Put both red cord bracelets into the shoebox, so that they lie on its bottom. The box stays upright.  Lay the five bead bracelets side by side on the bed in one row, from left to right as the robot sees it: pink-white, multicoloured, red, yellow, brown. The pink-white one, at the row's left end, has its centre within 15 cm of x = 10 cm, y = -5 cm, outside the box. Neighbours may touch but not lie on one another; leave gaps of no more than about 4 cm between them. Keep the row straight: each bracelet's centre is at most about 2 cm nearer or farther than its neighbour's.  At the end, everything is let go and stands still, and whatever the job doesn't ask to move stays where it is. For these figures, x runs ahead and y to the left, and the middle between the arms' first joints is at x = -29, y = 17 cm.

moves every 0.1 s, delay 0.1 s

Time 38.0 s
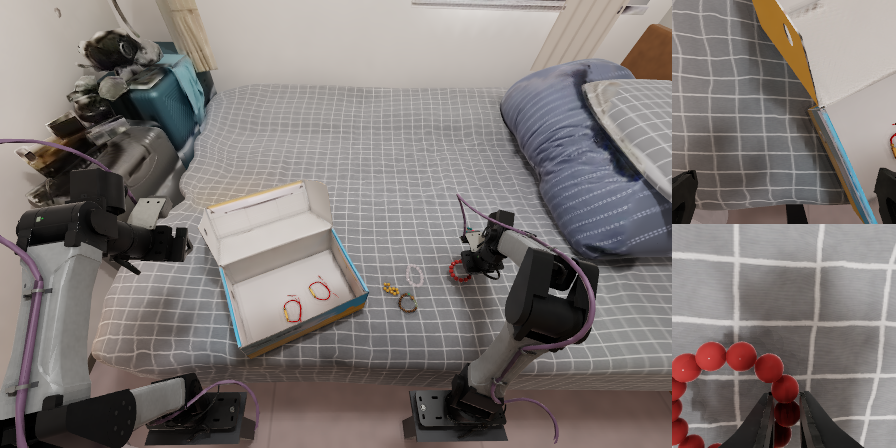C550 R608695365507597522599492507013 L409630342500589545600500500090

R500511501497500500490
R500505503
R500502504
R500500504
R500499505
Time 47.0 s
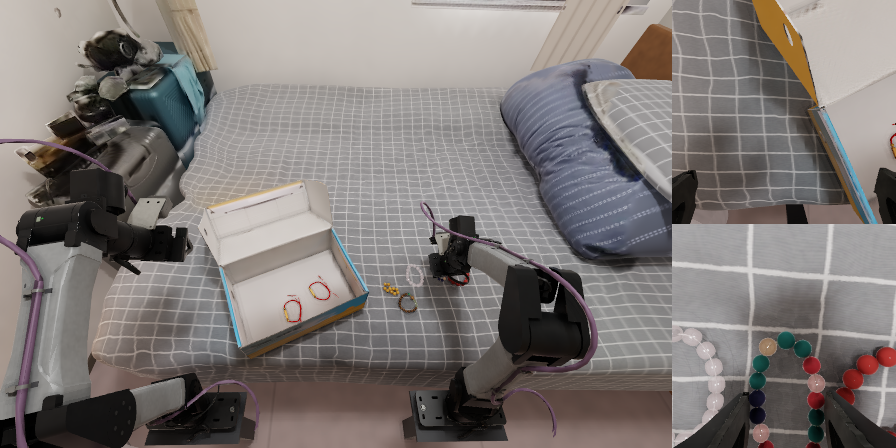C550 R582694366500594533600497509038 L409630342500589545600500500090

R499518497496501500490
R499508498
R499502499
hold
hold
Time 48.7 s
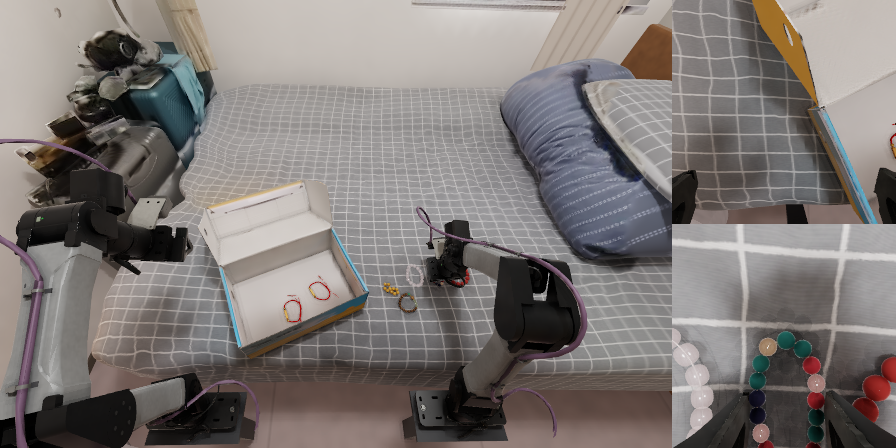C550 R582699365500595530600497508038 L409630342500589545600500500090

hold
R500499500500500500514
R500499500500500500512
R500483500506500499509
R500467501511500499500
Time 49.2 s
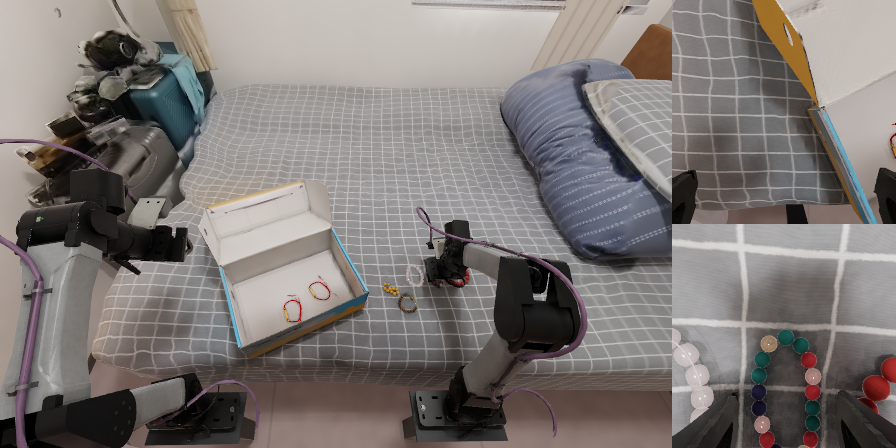C550 R582698365500595530600497508050 L409630342500589545600500500090

R479458493512484497500
R458457487510468495500
R437480475501449493500
R428501466493438490500
R433521462486438490500
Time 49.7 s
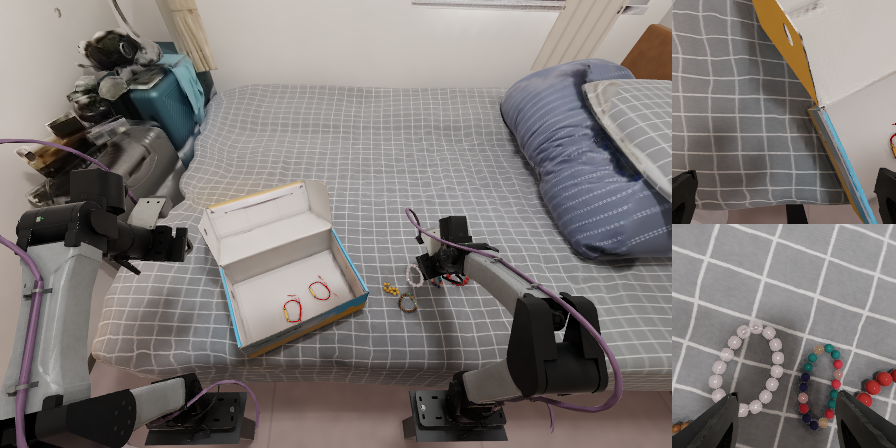C550 R565683362492590542588487545050 L409630342500589545600500500090

R439528462484442491500
R460532471484457494500
R475530479485471496500
R489520489490484498500
R494510494494491500500
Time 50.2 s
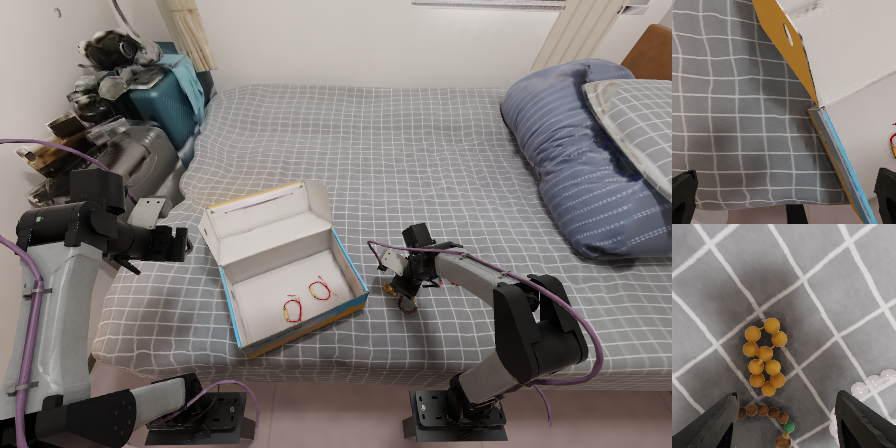C550 R549693351484597519553492584050 L409630342500589545600500500090

R496503497496495501500
R495502498497496502500
R495502498497497502500
R496502499497497502500
R497502499497498501500
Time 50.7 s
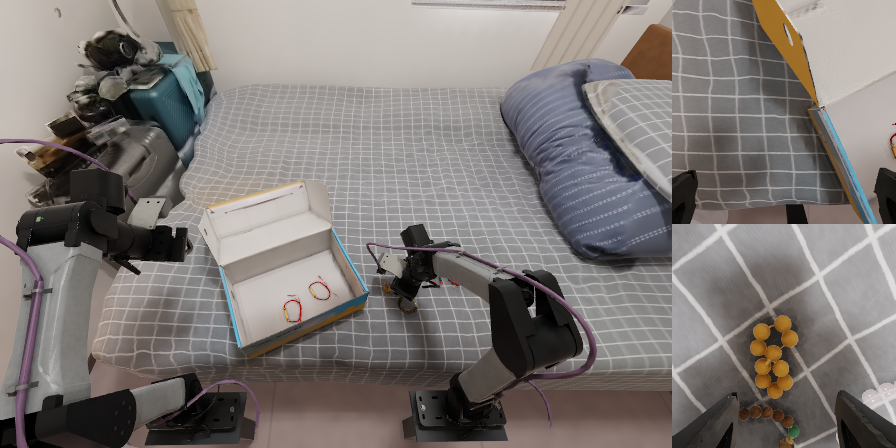C550 R548693351482597518550493586050 L409630342500589545600500500090

R498502498
R499502498
hold
hold
hold
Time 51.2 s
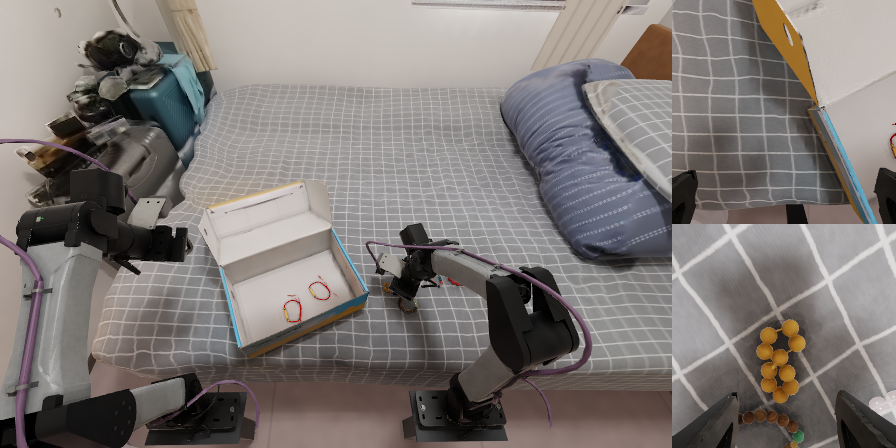C550 R547694351482597515549496587050 L409630342500589545600500500090

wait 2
R499504500499501500500
R498509500498501499500
R498514500496501499500
R499515501496501499500
R500512503497502499500
R500510503498502499500
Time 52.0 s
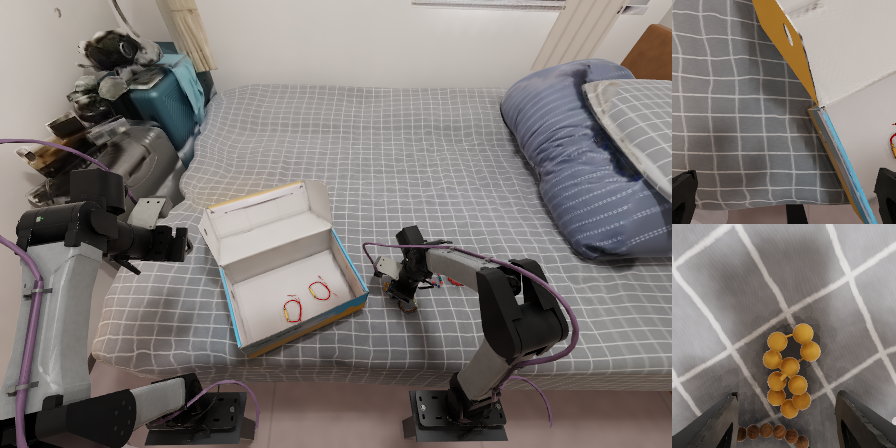C550 R547699350483598509548500588050 L409630342500589545600500500090

R500506504
R500505503
R500502503
R500502503
R500502502
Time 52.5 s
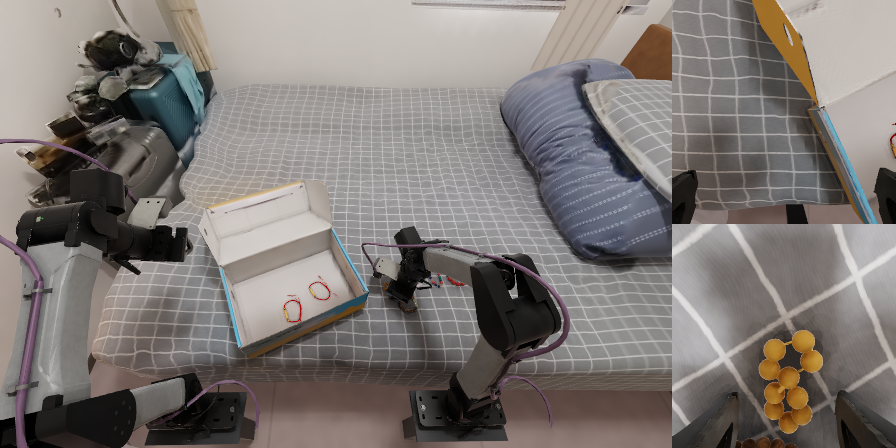C550 R547701350484598508548501587050 L409630342500589545600500500090

R500502501
R501501501
R501501501
R501501501
R501502500
R502502500
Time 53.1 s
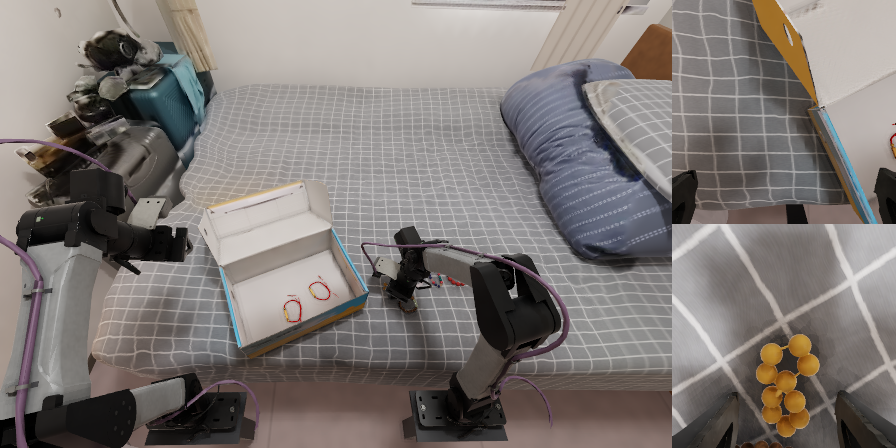C550 R546701351483598509549501587050 L409630342500589545600500500090

R502501499
R502501499
R502501498
R502501498
R502501498
R501501498
R501501498
R501501498
R501501498
R501501498
R501501498
R501501498
R501501498
R501500498499500500463
R501500498499500500463
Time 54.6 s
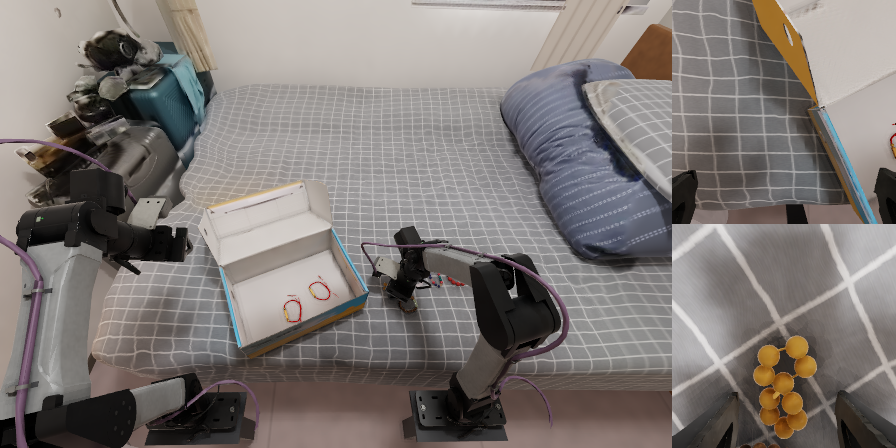C550 R547701351484598510550499587032 L409630342500589545600500500090

R500499497498500500480
R500499497498500500489
R500486498503500502489
R500473498508500503489
R511454501514504505490
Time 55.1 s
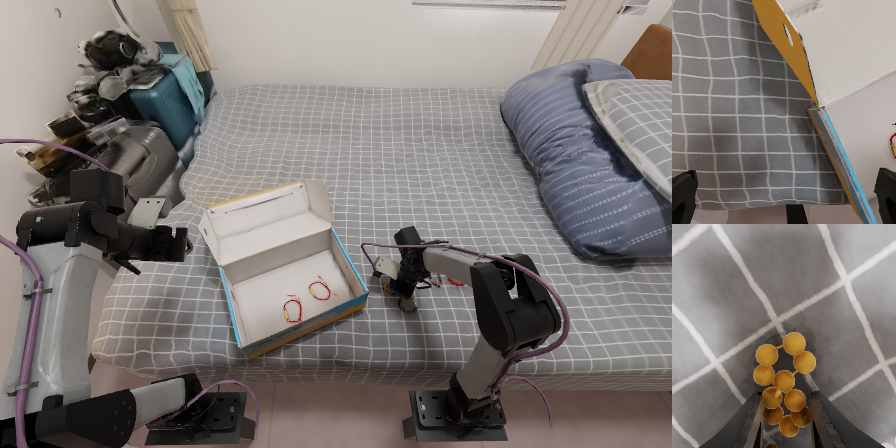C550 R547700350484598510550499587024 L409630342500589545600500500090

R520437511521508508490
R543446519518517507490
R563463522511524506490
R573483521503527506490
R574490519500527507490
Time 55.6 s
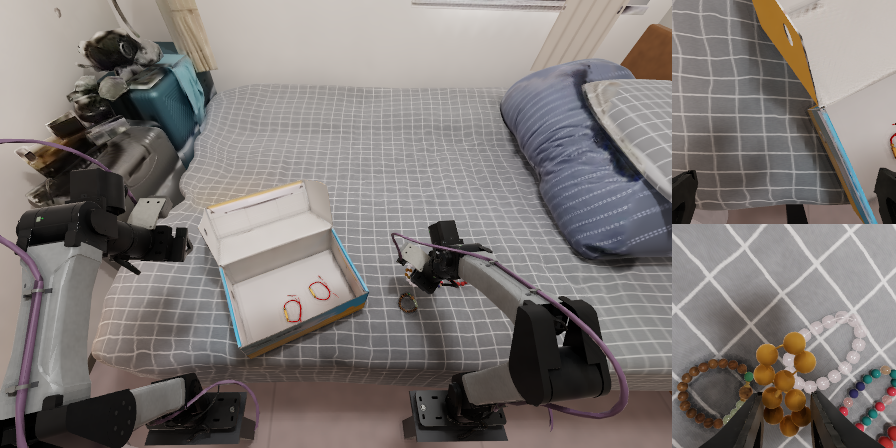C550 R568685353486594531571488570024 L409630342500589545600500500090

R571488523501525508490
R571486528503523508490
R571485530504521507490
R572485529505520507490
R566493526504517507490
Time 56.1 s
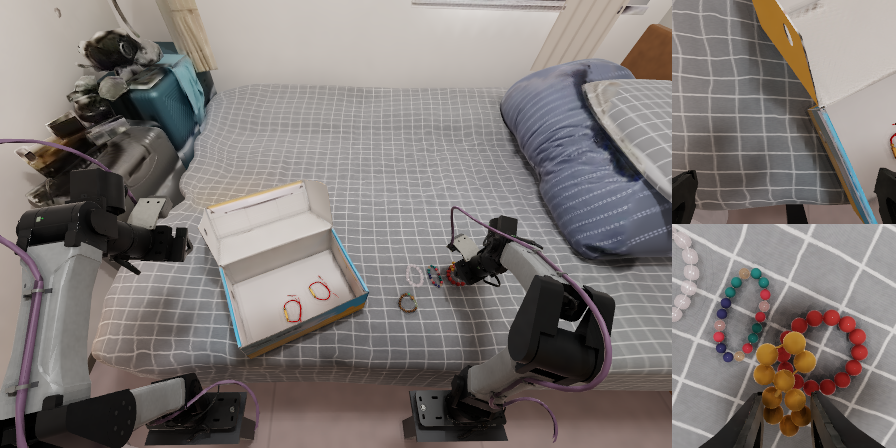C550 R600684359491594532592496538024 L409630342500589545600500500090

R562499523503514507490
R543513516500509507490
R529522512497506508490
R512524507497502508490
R504522507497500507490
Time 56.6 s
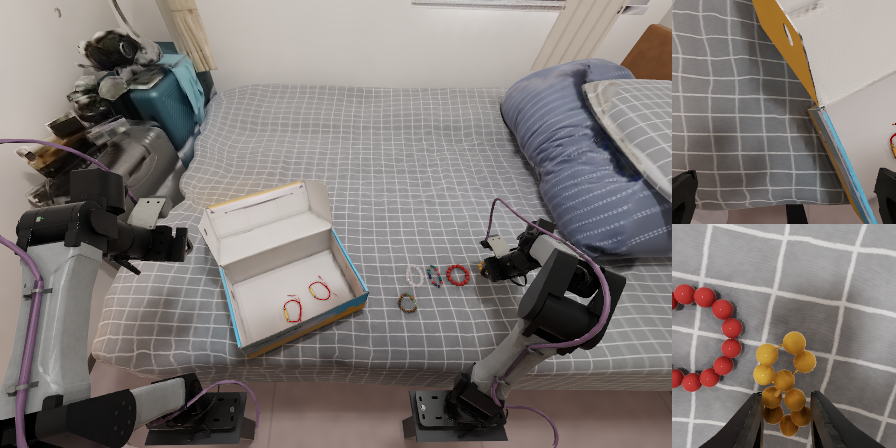C550 R619694361488596526598507521024 L409630342500589545600500500090

R500513507499499505490
R501507509501499504490
R502499511503499502490
R503494512504499501490
R503492512505499501490
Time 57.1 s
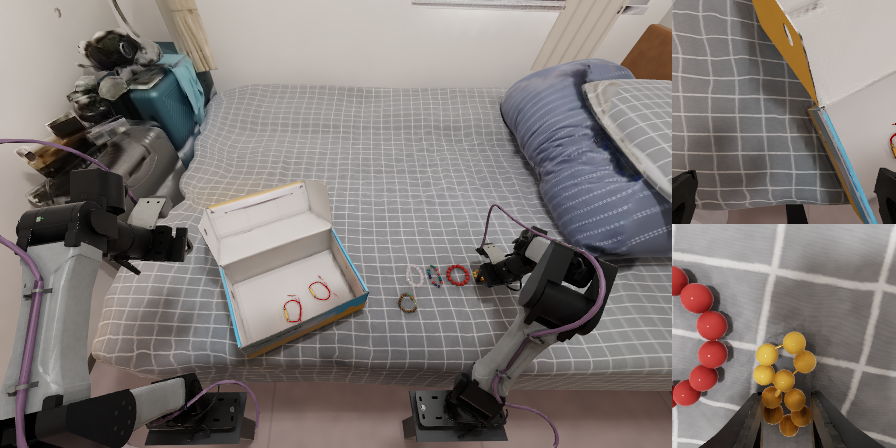C550 R617700359483596521597512521024 L409630342500589545600500500090

R503493512505499501490
R503493512505499501490
R504493512504499501490
R503493510504499501490
R502496506
hold
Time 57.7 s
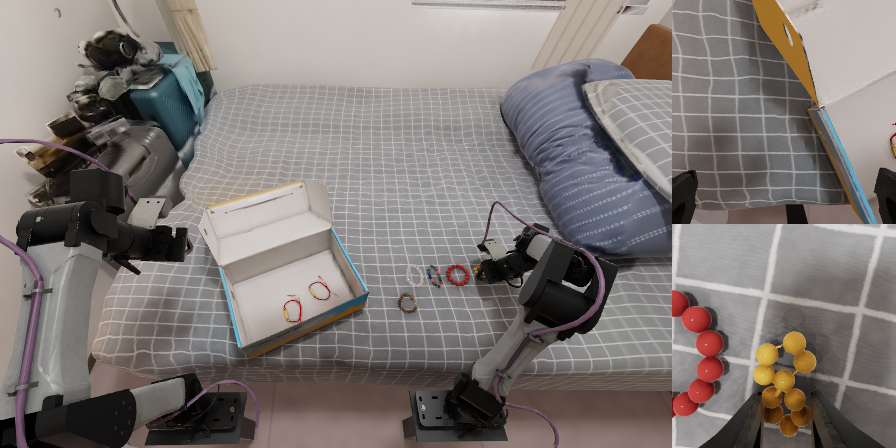C550 R618699363483595525597512522024 L409630342500589545600500500090

hold
hold
hold
hold
R501499499500500499520
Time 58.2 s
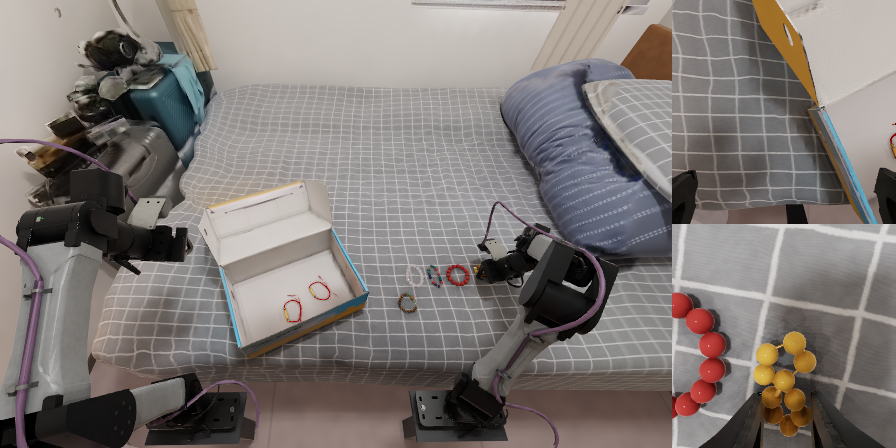C550 R618699363482595525597512522024 L409630342500589545600500500090

R500499499500500499520
R500485500503500497515
R501471500507500495500
R484457494509501493500
R467446488511502491500
